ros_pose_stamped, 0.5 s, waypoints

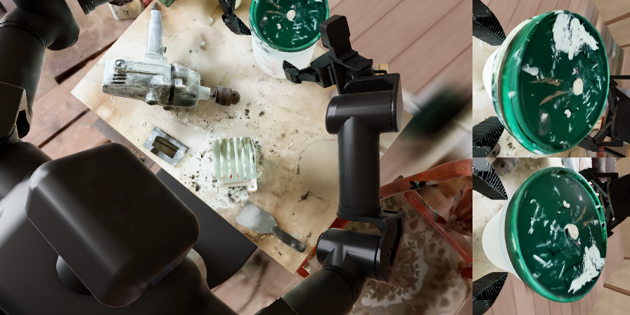R 567 20 163, 24 66 -71, 94 -34 1, 105. L 576 156 161, 14 -68 -72, -98 -20 0, 105. Camera 160 -88 1017, 10 8 -99, 62 -78 0
right_pose: {position: {x: 0.5668, y: 0.0202, z: 0.1627}, orientation: {x: -0.756, y: -0.534, z: -0.312, w: 0.216}}
right_gripper: {position: 0.1052}
left_pose: {position: {x: 0.5760, y: 0.1563, z: 0.1608}, orientation: {x: 0.718, y: -0.588, z: 0.290, w: 0.235}}
left_gripper: {position: 0.1052}

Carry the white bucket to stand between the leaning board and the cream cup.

right_pose: {position: {x: 0.5643, y: 0.0302, z: 0.1554}, orientation: {x: -0.746, y: -0.541, z: -0.317, w: 0.223}}
left_pose: {position: {x: 0.5751, y: 0.1459, z: 0.1554}, orientation: {x: 0.706, y: -0.591, z: 0.302, w: 0.246}}
